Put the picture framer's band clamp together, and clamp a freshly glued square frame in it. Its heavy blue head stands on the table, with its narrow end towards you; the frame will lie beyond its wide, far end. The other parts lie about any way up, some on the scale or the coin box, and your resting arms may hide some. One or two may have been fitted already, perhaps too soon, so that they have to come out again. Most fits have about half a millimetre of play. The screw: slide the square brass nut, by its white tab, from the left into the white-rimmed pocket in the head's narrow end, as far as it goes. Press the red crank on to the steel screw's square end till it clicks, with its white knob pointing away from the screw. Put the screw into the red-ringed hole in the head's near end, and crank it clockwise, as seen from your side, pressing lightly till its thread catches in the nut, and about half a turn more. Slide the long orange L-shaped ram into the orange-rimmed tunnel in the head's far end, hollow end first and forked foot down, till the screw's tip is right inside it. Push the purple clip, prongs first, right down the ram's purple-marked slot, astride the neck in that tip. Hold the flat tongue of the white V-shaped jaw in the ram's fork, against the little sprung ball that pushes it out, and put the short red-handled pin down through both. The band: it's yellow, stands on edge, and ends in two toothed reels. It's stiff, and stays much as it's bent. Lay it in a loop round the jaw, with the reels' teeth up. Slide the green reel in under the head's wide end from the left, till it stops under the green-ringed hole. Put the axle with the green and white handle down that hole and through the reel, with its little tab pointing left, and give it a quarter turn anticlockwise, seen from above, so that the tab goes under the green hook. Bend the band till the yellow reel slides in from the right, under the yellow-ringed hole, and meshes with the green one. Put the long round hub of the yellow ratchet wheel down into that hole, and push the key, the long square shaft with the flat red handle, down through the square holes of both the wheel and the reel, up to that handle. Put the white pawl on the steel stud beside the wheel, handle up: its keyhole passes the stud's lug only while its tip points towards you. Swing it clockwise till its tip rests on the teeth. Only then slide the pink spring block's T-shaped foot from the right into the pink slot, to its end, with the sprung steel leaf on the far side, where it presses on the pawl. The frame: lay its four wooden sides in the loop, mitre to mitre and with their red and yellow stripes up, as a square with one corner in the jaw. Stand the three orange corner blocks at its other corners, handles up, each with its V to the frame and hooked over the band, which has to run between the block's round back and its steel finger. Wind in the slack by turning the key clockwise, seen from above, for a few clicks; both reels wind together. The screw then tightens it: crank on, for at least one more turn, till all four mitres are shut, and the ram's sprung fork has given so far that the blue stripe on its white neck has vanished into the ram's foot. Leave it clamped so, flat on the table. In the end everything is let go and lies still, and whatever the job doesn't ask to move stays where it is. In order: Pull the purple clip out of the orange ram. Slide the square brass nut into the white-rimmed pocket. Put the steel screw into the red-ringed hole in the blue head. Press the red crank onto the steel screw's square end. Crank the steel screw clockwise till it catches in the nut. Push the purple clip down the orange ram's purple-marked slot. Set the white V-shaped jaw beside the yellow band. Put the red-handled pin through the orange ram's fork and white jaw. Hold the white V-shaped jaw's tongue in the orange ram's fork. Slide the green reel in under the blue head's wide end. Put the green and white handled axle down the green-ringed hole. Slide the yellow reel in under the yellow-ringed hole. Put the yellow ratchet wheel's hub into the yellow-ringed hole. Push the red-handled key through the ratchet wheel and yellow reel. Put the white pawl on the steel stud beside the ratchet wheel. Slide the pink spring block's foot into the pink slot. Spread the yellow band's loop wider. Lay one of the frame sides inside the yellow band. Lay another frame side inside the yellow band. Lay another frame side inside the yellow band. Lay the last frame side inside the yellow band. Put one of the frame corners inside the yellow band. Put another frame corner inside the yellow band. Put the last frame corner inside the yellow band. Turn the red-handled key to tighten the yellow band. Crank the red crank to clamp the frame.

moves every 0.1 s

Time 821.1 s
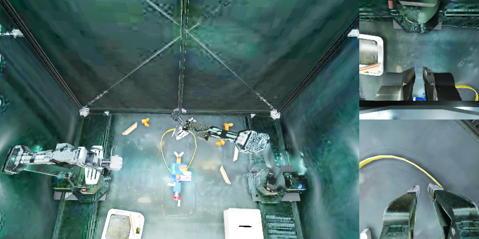C564 R507800380472591531575500566010 L423742308508600501500499600010

R500498500
R500498501
R500497501
R500497501
R500504501
R500511501
R501518501
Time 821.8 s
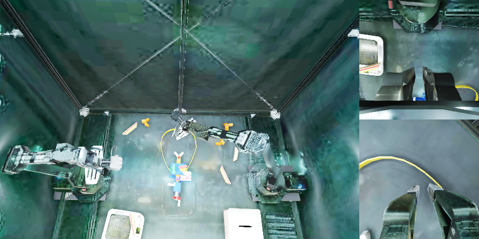C564 R507800381471590532575500566010 L423742308508600501500499600010

R502523501
R502517507
R502511511
R502506513
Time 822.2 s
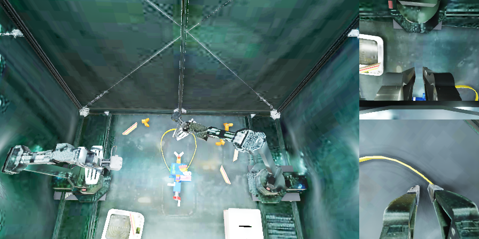C564 R508806383472591531575500566010 L423742308508600501500499600010

R499502510
R498500508
R498500509
R499500511
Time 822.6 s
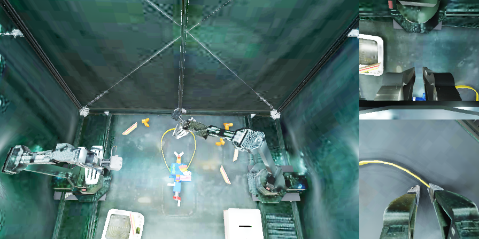C564 R508806384472591531575500566010 L423742308508600501500499600010

R500501512
R500501512
R500501509
R500500507
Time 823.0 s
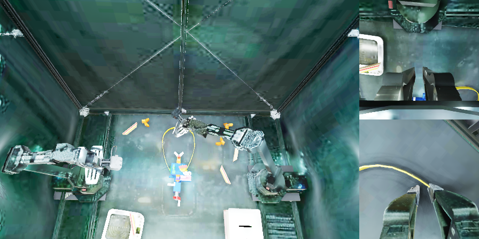C564 R508806387472591531575500566009 L423742308508600501500499600010

R501500505
R500500504
R500500505
R500500505
R500500505
R500500504
R500500504
R500500504
R500500504
R500499503
R500499503
R500499503
R500499503
R500499503
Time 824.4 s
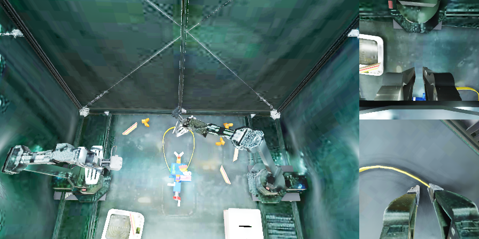C564 R508806388472591531575500566009 L423742308508600501500499600010

hold
hold
hold
hold
R500489498
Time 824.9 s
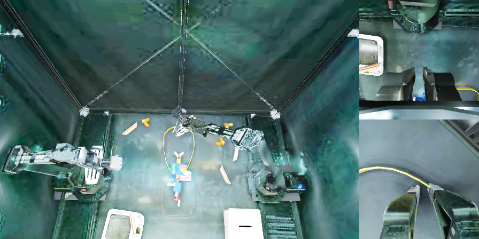C564 R508806388472591531575500566009 L423742308508600501500499600010

R500477495
R499464492501499500500
R496453489501497501500
R497444481501493501512
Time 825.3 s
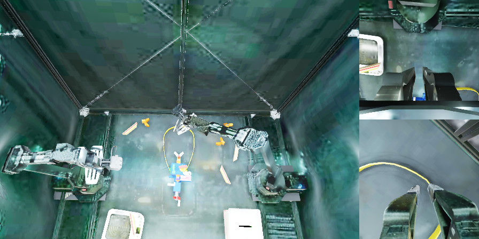C564 R510798387474592531574499567012 L423742308508600501500499600010

R498438473500489500512
R499435465500485500516
R502437459499483499510
R505439456499482500514
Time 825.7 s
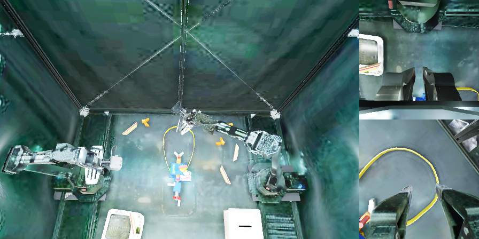C564 R511777378471592526562497578031 L423742308508600501500499600010

R509443455498481500509
R512447453498481500506
R514449453498480500500
R513457456498482500500
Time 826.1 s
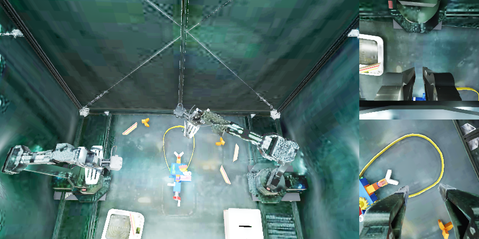C564 R515761367467592519545498589039 L423742308508600501500499600010

R512465460497485500500
R508480472498490500500
R503493482499495500500
R500500488
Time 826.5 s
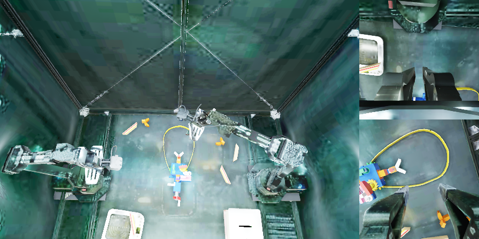C564 R518751360464592514534499594039 L423742308508600501500499600010

R499501490
R498500490
R498500490
R498500490
R498500490
R498500490
R499501492
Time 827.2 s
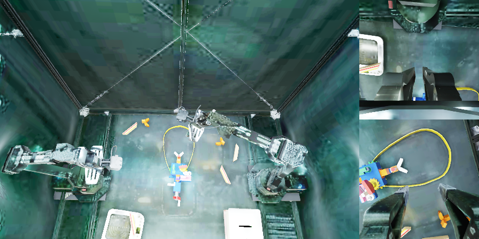C564 R518752358464593513533499594039 L423742308508600501500499600010

R500501495
R501501498
hold
hold
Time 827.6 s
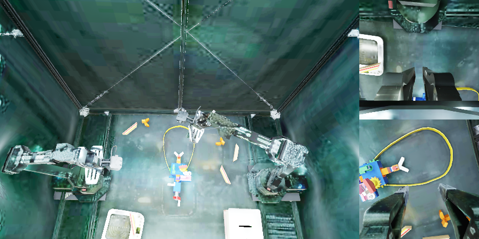C564 R518752357465593513533499595039 L423742308508600501500499600010

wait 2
R505507490498505499500
R509513480496510497500
R514518471496512496505
R517521468496512496505
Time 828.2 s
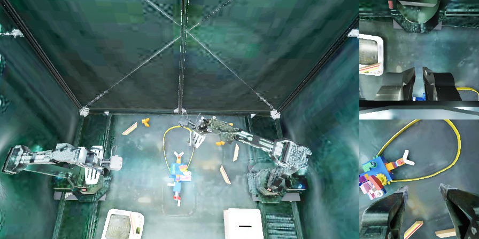C564 R522756350469594512544503590042 L423742308508600501500499600010

R516518474498511497500
R518518476498511497500
R520520475498512496500
R518519478499510496500
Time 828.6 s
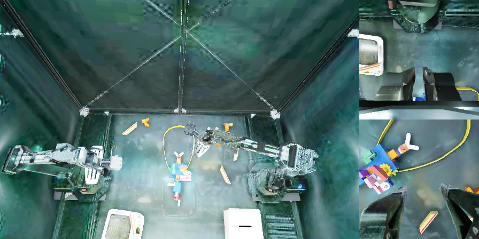C564 R528763341474596513558504582043 L423742308508600501500499600010

R520520478499510496500
R524521478499512497500
R522520480500510497500
R523520481500510497500
